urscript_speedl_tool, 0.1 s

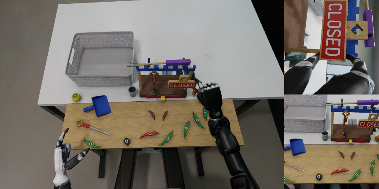R 189 676 393, -49 17 86, -7 -99 15, 43, tips 2 84 169, 2 145 186, -10 96 122, -27 101 119, -48 106 117. L -277 693 162, 72 -7 69, -63 -49 60, 95, tips -7 73 166, -6 181 169, 7 109 114, 24 112 115, 42 111 114. Camera 862, -4 89 45, 100 4 0

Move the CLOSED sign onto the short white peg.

speedl(in_tool([-0.021, 0.007, 0.019, 0.00, 0.00, 0.00]), a=5) # right
rq_move(255) # right
set_thumb([0.000, 0.000, 0.000]) # right
set_index([0.000, 0.000, 0.000]) # right
set_middle([0.000, 0.000, 0.000]) # right
set_ring([0.000, 0.000, 0.000]) # right
set_little([0.000, 0.000, 0.000]) # right
speedl(in_tool([0.000, 0.000, 0.000, 0.00, 0.00, 0.00]), a=5) # left
rq_move(0) # left
set_thumb([0.000, 0.000, 0.000]) # left
set_index([0.000, 0.000, 0.000]) # left
set_middle([0.000, 0.000, 0.000]) # left
set_ring([0.000, 0.000, 0.000]) # left
set_little([0.000, 0.000, 0.000]) # left
